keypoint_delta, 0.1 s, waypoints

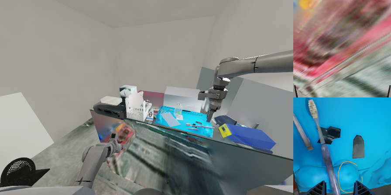R 453 392 493, 10 99 6, 55 -11 83, 36. L -236 694 501, -1 76 65, 100 0 1, 119. Base. Camera 490, 0 41 91, 100 0 0

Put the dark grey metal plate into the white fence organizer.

R500500501498500494503499502 L500500500496500501505500500 B519493510
